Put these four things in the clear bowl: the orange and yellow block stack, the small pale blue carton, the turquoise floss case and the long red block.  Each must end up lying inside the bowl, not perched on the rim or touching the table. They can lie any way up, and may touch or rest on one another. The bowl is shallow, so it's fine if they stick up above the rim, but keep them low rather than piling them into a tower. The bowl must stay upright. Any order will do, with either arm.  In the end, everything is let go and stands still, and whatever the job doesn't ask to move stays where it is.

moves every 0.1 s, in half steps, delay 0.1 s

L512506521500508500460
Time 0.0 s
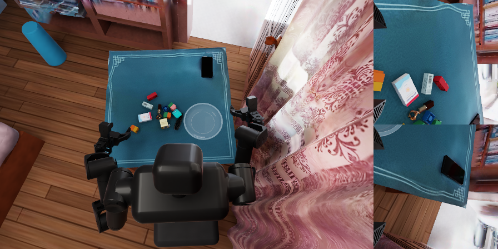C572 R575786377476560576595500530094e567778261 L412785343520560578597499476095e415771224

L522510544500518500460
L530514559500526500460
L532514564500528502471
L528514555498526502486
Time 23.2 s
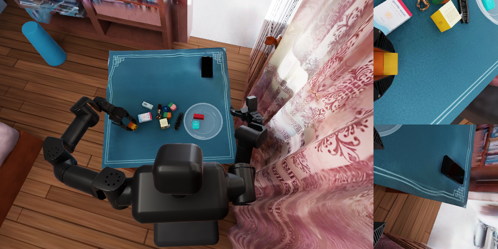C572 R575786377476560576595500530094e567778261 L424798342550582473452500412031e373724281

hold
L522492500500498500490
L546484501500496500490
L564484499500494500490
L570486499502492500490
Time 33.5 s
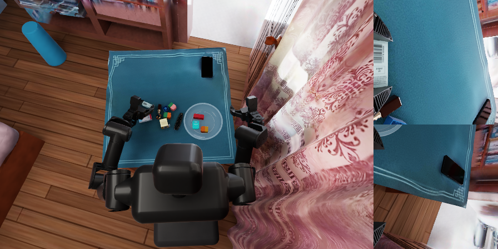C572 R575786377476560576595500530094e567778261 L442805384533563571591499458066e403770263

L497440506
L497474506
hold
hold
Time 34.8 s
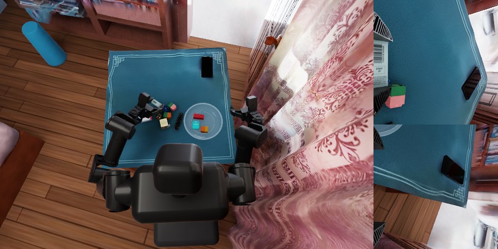C572 R575786377476560576595500530094e567778261 L463795380547562563580500440066e402768270

L543500490500514502490
L543500490500514502490
L558502488500518500490
L574502484500522500490
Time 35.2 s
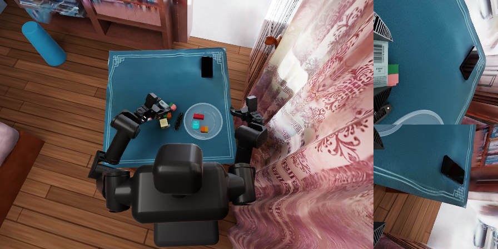C572 R575786377476560576595500530094e567778261 L474795378554562557572500431066e403767274

L545500491500514500490
L547498491500514500490
L560500488500518500490
L576498484500522500490
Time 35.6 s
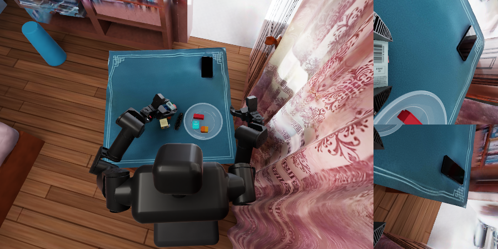C572 R575786377476560576595500530094e567778261 L485795375560562550564500423066e404766278

L547500491500514500490
L547500491502514500490
L560502488500518500490
L576500484500522500490
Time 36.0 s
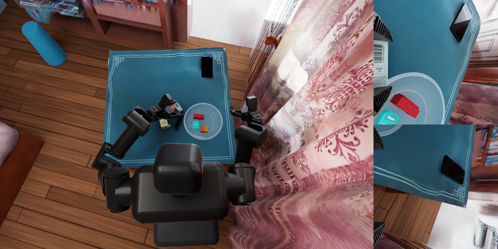C572 R575786377476560576595500530094e567778261 L497795372566562542554500416066e407765283

L545498493500514500490
L545498491500514500490
L560500488500518500490e530500523
L576500482500522500490e539500530
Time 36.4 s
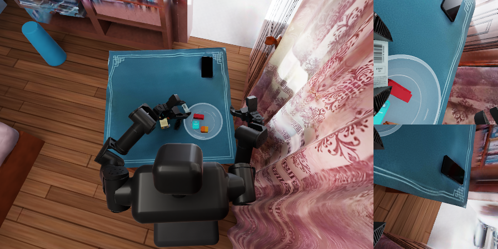C572 R575786377476560576595500530094e567778261 L507795370570562534543500410066e411764288

L547500489500514500490
L545500491502514500490
L560502488500518500490
L576502482500522500490
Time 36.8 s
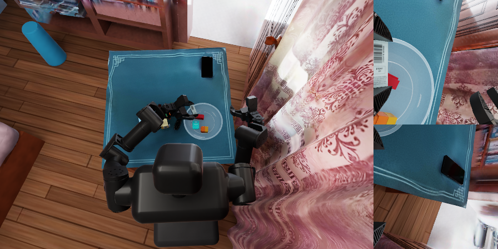C572 R575786377476560576595500530094e567778261 L519795367574562525532500405066e416763293

L545500493502512500490
L543508492500512500490
L558518488500518500490
L568518483500520500490
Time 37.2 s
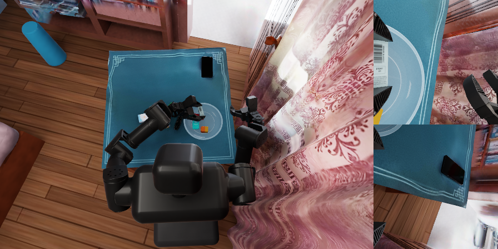C572 R575786377476560576595500530094e567778261 L530796365577562517521500402066e422762297

L545540489500514502490
L527560495500512502490
L508562497498506502490
L502548498
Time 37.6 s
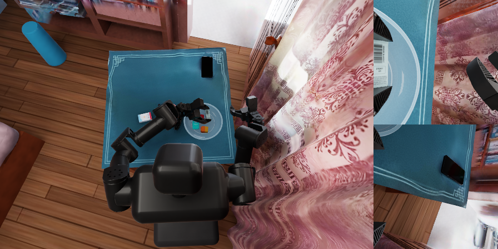C572 R575786377476560576595500530094e567778261 L537805364577562510513500401066e428761300

L502522498500500500517
L502506496500502500517e493492507
L502482498500502500514e489486513
L496472504502500502507
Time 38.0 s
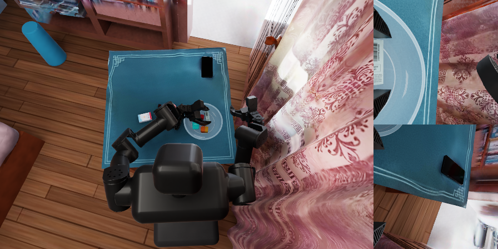C572 R575786377476560576595500530094e567778261 L537807363578562509512499401080e427761300

L496446502
L494426501
L478408502502500502514
L462400498500500504514
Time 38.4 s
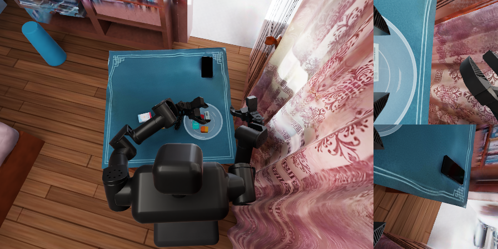C572 R575786377476560576595500530094e567778261 L535794362577564509513499401083e424757303

L450412499502500504511
L446426498501500506505
L466462498
L492484501
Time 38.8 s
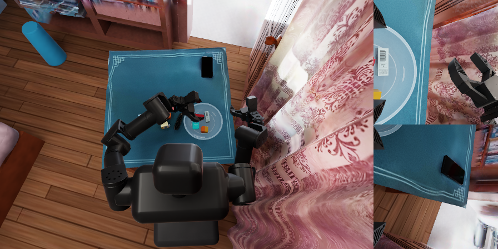C572 R575786377476560576595500530094e567778261 L526780362574566510513500401095e419752306

L500502498
hold
hold
hold
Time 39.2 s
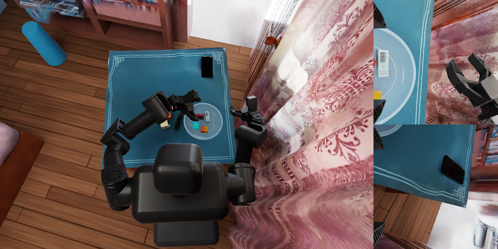C572 R575786377476560576595500530094e567778261 L526780362574566510513500401095e418752306

hold
hold
hold
hold
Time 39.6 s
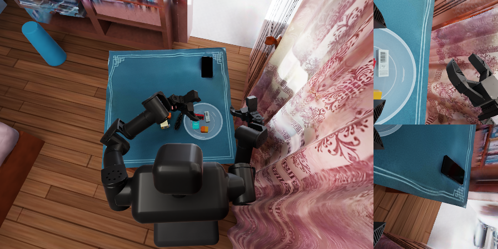C572 R575786377476560576595500530094e567778261 L526780362574566510513500401095e418752306

hold
hold
hold
hold
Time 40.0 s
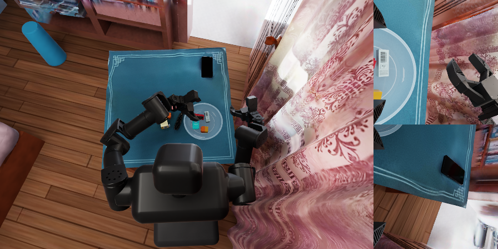C572 R575786377476560576595500530094e567778261 L526780362574566510513500401095e418752306

done
